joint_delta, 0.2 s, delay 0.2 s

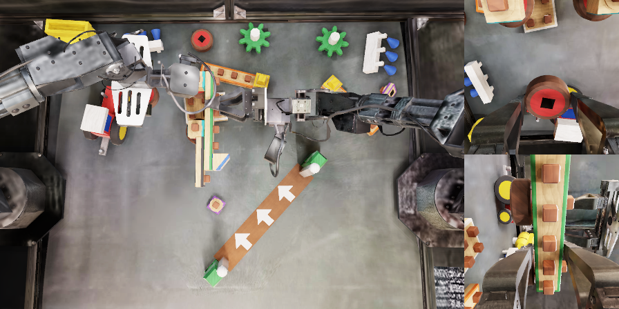R joints -32 23 34 -39 -59 -70, 180 36 137, 0 100 -7, -2 7 100, 31. L joints 31 2 11 1 76 31, 196 165 156, 1 0 -100, -100 3 -1, 51. Camera -6 -8 861, 12 1 -99, 0 -100 -1

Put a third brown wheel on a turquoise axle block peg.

R505510502503502512469 L417517419503547380460
